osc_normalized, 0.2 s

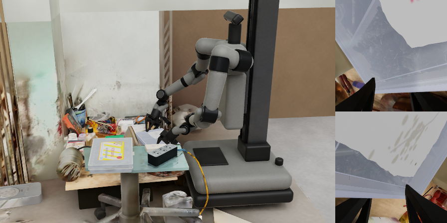R 376 -356 36, 41 46 -78, 42 67 61, 42. L 333 -105 36, 59 -17 -79, -71 34 -61, 42. Camera 489 1797 946, -10 -93 -34, -99 10 0

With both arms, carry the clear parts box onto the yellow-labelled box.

[-0.015, 0.044, -0.009, 0.028, -0.009, 0.005, 0.07, 0.008, -0.057, 0.027, -0.028, 0.003, -0.018, 0.08]
